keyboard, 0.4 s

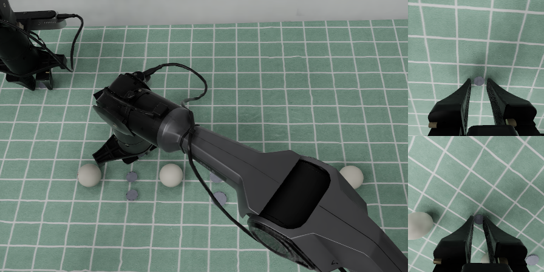R -143 674 332, -9 98 16, 84 -1 54, 18. L -351 675 485, -1 100 9, 100 1 3, 28. Camera 689, -4 88 47, 100 4 0

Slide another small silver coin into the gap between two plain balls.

R> a5 s5 x5 L> x1
